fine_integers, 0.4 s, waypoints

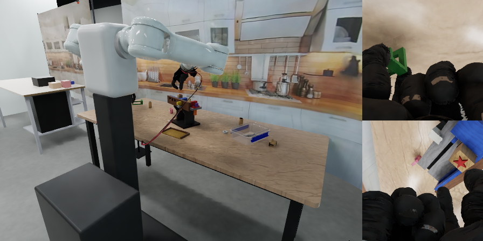R 490 21 240, -1 -3 -100, -34 -94 3, 29, tips -9 -129 194, -12 -170 193, 6 -121 123, 17 -127 123, 27 -118 106. L 554 563 52, 21 -15 -97, 63 78 1, 29, tips -6 117 196, -12 159 200, 3 115 136, 20 117 137, 34 114 113. Camera -528 -766 485, 75 57 -34, 60 -80 0
49042,2053,23977,30640,-5310,6,2919,-944,-12875,19358,-1173,-17042,19257,565,-12112,12350,1744,-12664,12332,2734,-11845,10564,55361,56289,5233,9618,27266,-1109,2863,-596,11683,19637,-1208,15895,20004,319,11477,13613,2027,11697,13699,3354,11376,11273

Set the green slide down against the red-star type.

49126,2049,24053,30717,-5302,42,3159,-926,-12875,19358,-1155,-17012,19246,562,-12113,12344,1741,-12663,12327,2734,-11845,10563,55458,56317,6552,9673,27254,-1083,0,-682,11616,19660,-1266,15986,20031,311,11480,13599,2027,11697,13698,3348,11379,11263
